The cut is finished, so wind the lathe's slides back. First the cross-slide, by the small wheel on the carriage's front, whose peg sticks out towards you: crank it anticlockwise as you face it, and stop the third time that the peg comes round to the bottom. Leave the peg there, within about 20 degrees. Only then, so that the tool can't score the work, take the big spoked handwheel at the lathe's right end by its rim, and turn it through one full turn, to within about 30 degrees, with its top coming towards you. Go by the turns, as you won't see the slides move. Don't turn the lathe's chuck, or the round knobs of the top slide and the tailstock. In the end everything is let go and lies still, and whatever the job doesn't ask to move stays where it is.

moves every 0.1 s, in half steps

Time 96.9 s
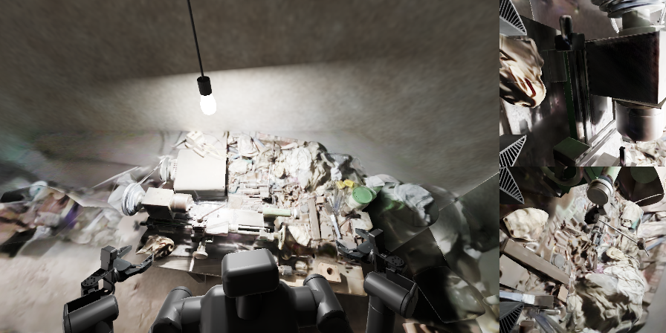C551 R596730344465558573590498544108e590737239 L378734329526560576595498469108e395727217

L504502498498500494460
L506504494497498486460
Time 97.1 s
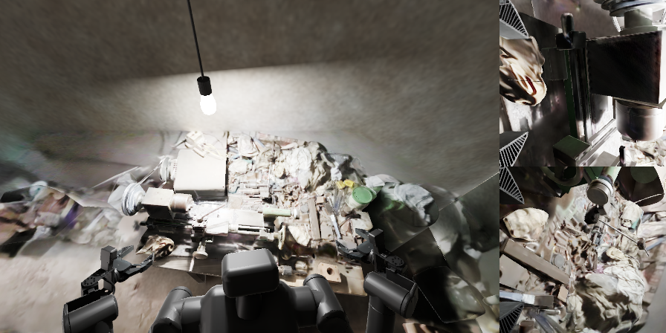C551 R596730344465558573590498544108e590737239 L379734329528560575595495469094e394727217

L513506489492496470460
L519510483490496456464
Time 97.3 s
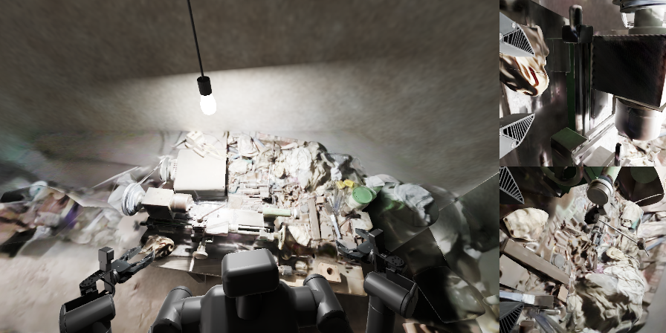C551 R596730344465558573590498544108e590737239 L381735327535558574594481470066e393728219

L525510481487494445480
L533516476485492435489
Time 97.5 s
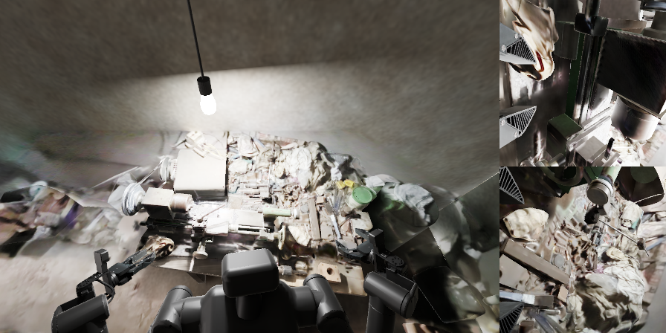C551 R596730344465558573590498544108e590737239 L384737324545554571588460474052e392729221

L539514478484492431500e496504508
L539516478484492429500e495476480
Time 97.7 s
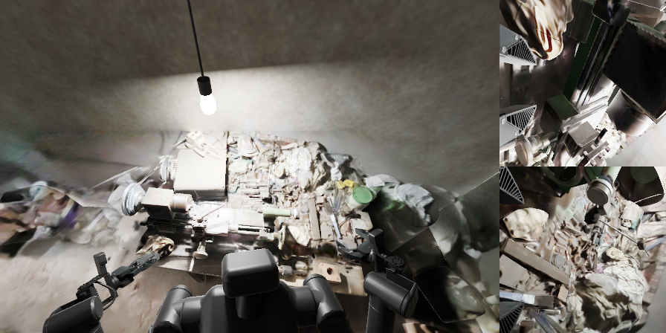C551 R596730344465558573590498544108e590737239 L390738322557543570575437478051e392729222

L535520472482492431500
L539524472480492431500
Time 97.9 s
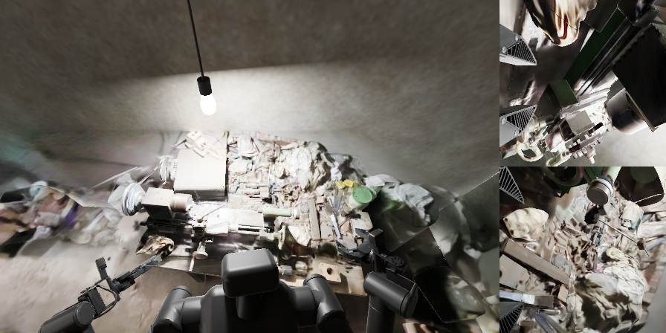C551 R596730344465558573590498544108e590737239 L394739320565532569557420484051e392727219

L547524474480492431500e510476469
L551526473478492429500e512470463
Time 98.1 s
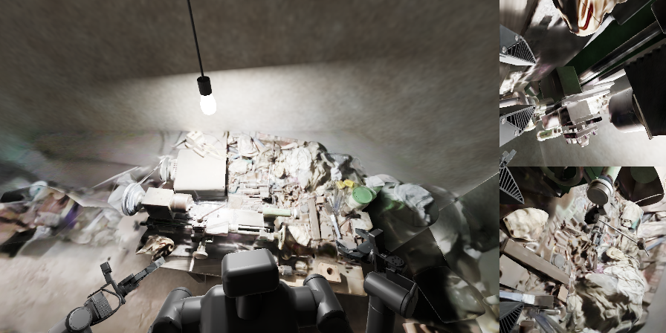C551 R596730344465558573590498544108e590737239 L399740318570519569535407490051e393725216

L559528473478492429500
L567530473478492429500
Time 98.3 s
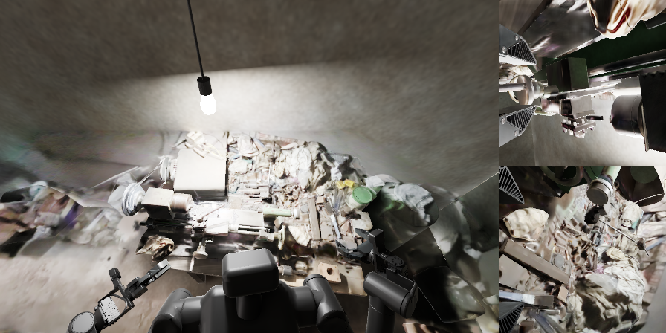C551 R596730344465558573590498544108e590737239 L406742315571506570510401497051e395722213

L583526480481494439500e520462459
L597524487483496451500e520460461
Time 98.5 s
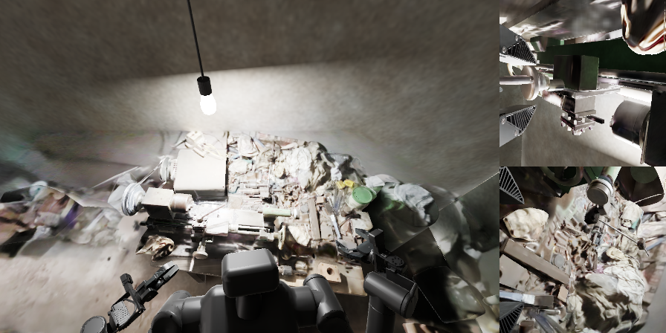C551 R596730344465558573590498544108e590737239 L414744314569495572490401503051e398719209

L594512497491500474500
L577500510496500492500
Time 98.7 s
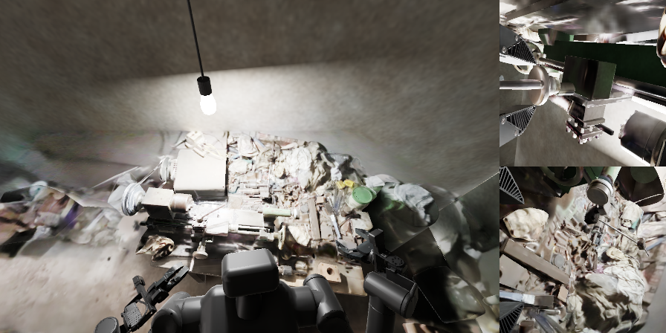C551 R596730344465558573590498544108e590737239 L423745315568493573483402506051e400717207

L555490515e503486490
L545494512e498488494
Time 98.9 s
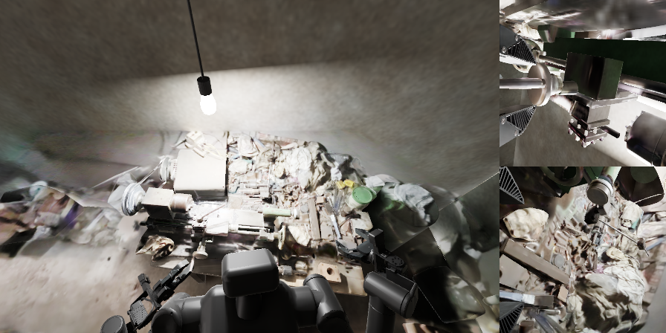C551 R596730344465558573590498544108e590737239 L427744316568492573483402506051e401716205

L534496508
L528496509
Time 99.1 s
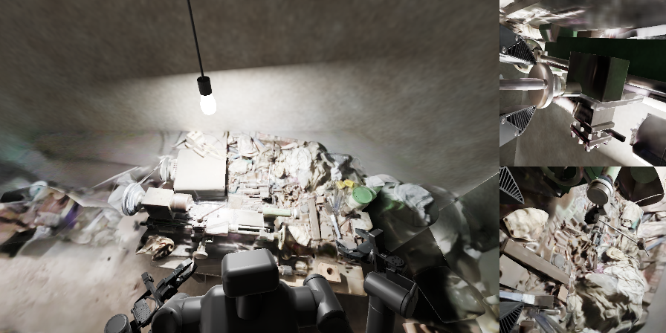C551 R596730344465558573590498544108e590737239 L431744317568493572483402506051e401716205

L514498505
L506498500
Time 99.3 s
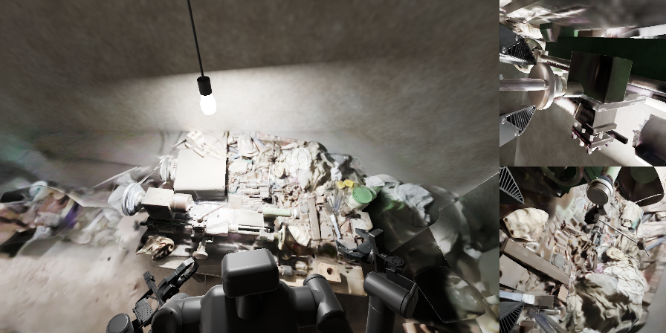C551 R596730344465558573590498544108e590737239 L432744318569492572483402506051e401716205

hold
hold
L504522500499500488500
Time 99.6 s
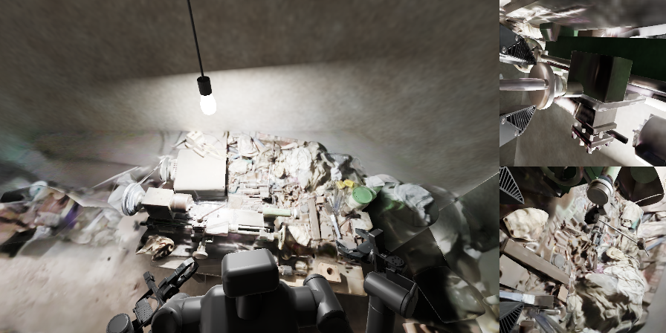C551 R596730344465558573590498544108e590737239 L432744318568491572481402506051e401717205

L508544498499500478500
L516540497496500462500
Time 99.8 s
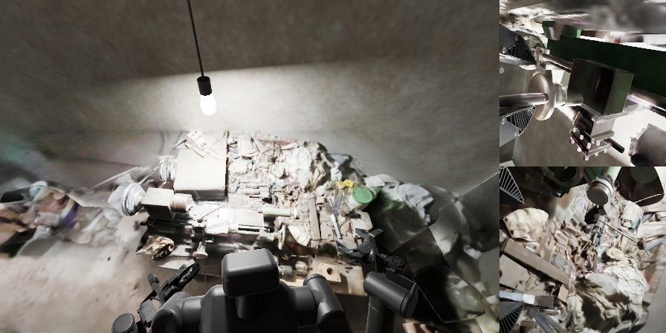C551 R596730344465558573590498544108e590737239 L433748317567484573471404506051e402721207

L520522499495498450500
L532518498493498448500
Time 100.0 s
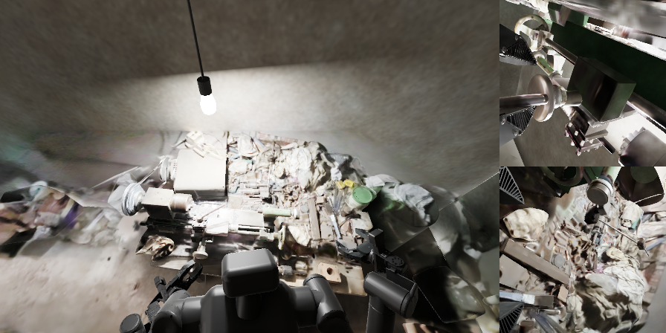C551 R596730344465558573590498544108e590737239 L434749317562473574454412506051e403725210

L542514496493500450500
L546504494495500448500e511526515
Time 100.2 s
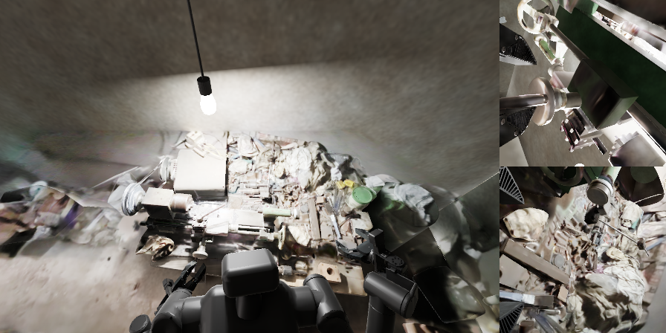C551 R596730344465558573590498544108e590737239 L437749318554463575438422506051e405728211

L550496493495502448500e509522514
L544496494494504468500
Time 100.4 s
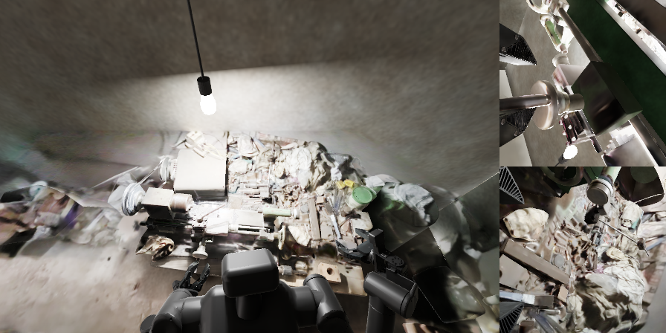C551 R596730344465558573590498544108e590737239 L440748317547455576426433507051e406730212

L538496494497504486500
L520498495501504512500
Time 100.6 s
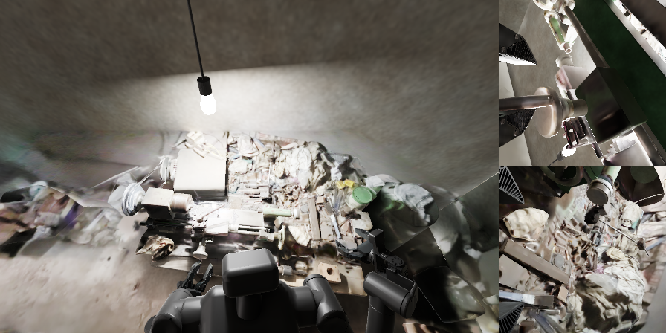C551 R596730344465558573590498544108e590737239 L443748317547455576425435508051e406730212

L506504496502504532500
L492504498503504558500
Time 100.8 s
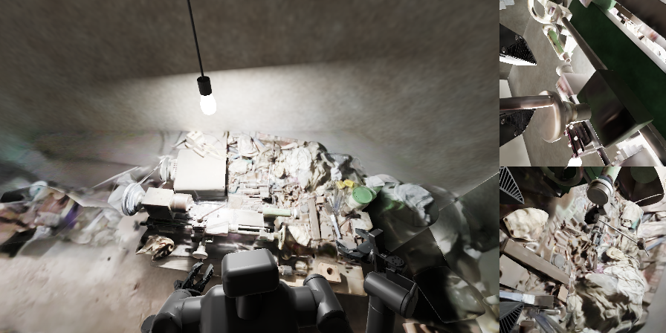C551 R596730344465558573590498544108e590737239 L444749317555462575435424508051e405727210

L482500501506504576500e474436469
L480498499508504582500e482432467
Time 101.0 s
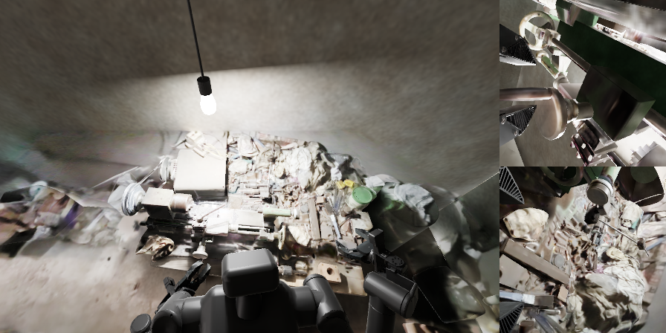C551 R596730344465558573590498544108e590737239 L442749317564478573460409507051e403721207

L486498499506504580500
L490500499506502580500
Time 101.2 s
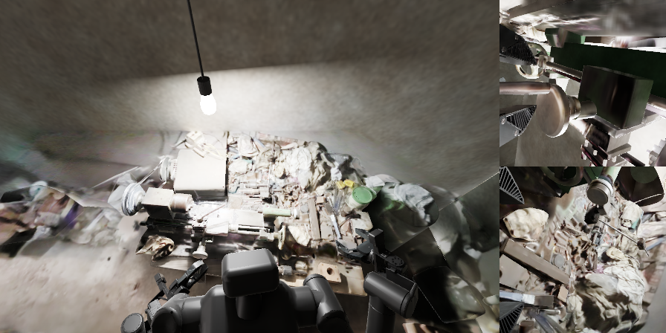C551 R596730344465558573590498544108e590737239 L441750317569496572488401506051e404715203

L492500498508504580500
L494494498508504580500
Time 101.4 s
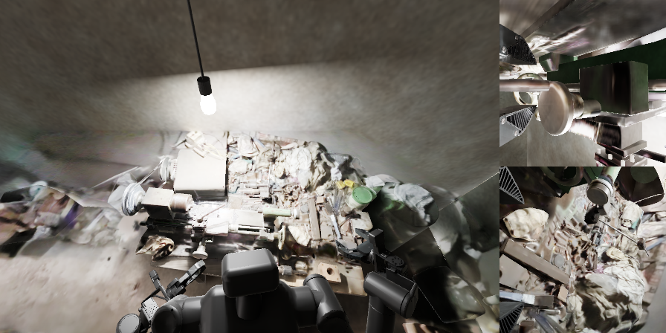C551 R596730344465558573590498544108e590737239 L440750317569515571518402503051e407711200

L496488500508504580500
L500488500505502564500
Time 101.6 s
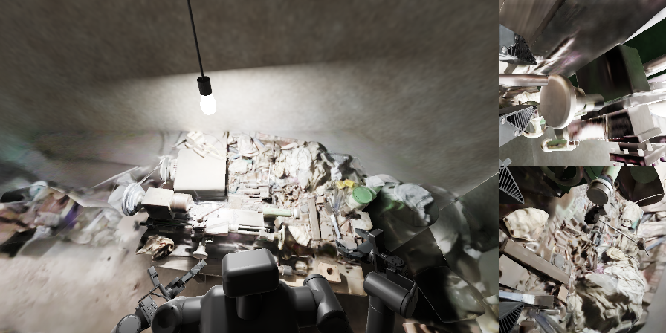C551 R596730344465558573590498544108e590737239 L440750317563531571544410501051e410707197

L502490500504502546500
L500494498501502524500e506476492
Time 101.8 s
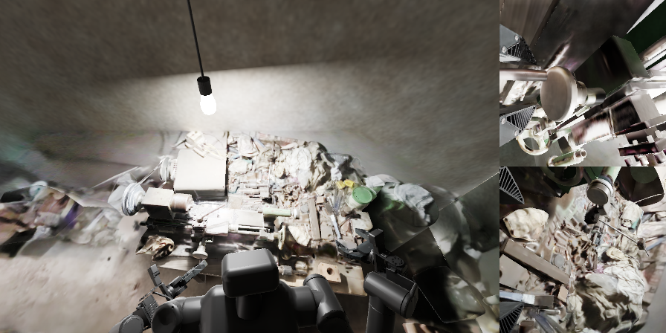C551 R596730344465558573590498544108e590737239 L440749317559539571555417500051e412704195

L500496500500502506500e496482496
hold
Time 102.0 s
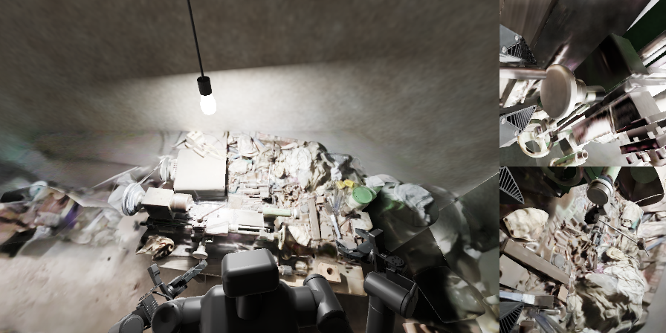C551 R596730344465558573590498544108e590737239 L440748317559540571557418499051e412703195

hold
hold
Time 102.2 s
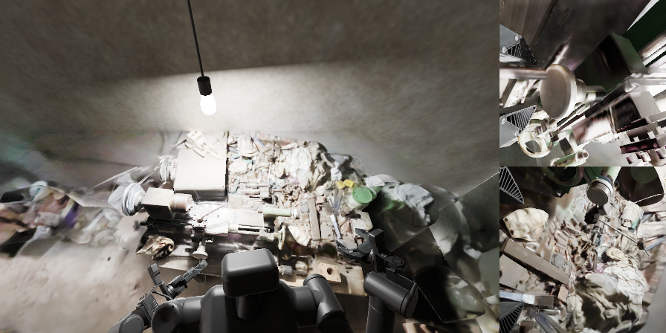C551 R596730344465558573590498544108e590737239 L440749317559540571557418499051e411703195

hold
L510494499499498488500
L520486499499498478500
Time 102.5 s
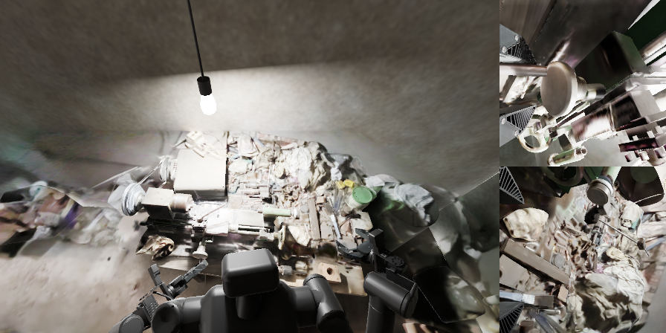C551 R596730344465558573590498544108e590737239 L441748317560537571552415500051e411703195

L524484497496498464500
L532478496497498450500
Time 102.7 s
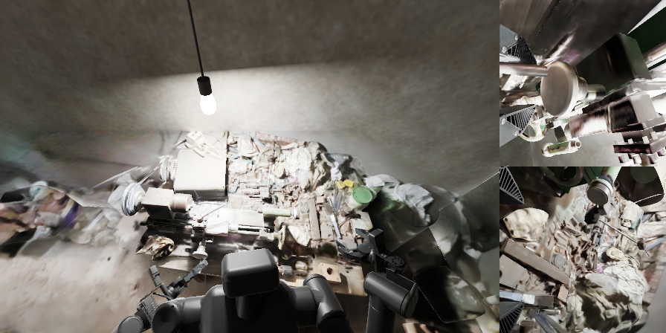C551 R596730344465558573590498544108e590737239 L443747317563530572541409502051e411704196

L536468496497500444500
L534462498497500442500e471504513
